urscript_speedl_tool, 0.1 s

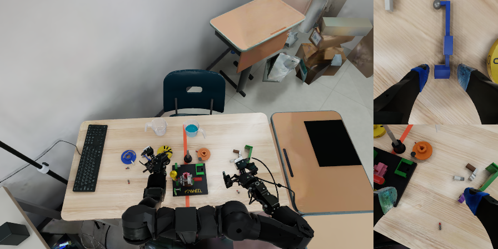R 203 1043 354, -33 67 67, 90 0 44, 91. L -216 1227 442, -38 90 20, 73 16 66, 37. Camera 1242, -1 87 50, 100 2 0

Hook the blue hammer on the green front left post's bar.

speedl(in_tool([0.000, 0.000, 0.000, 0.00, 0.00, 0.00]), a=5) # right
rq_move(0) # right
speedl(in_tool([0.000, 0.000, 0.000, 0.00, 0.00, 0.00]), a=5) # left
rq_move(243) # left
